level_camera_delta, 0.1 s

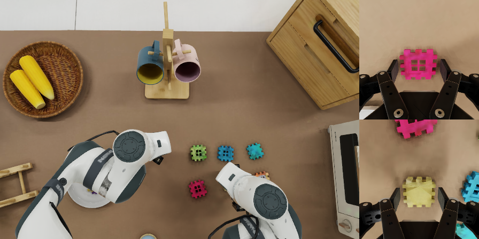R 183 883 -93, -3 100 0, -10 0 100, 65. L -114 893 22, -2 100 -1, 85 2 -52, 69. Camera 911, 1 99 15, 100 -1 0

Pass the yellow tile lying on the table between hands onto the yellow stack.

R500500500500500500511 L499500500500500500472
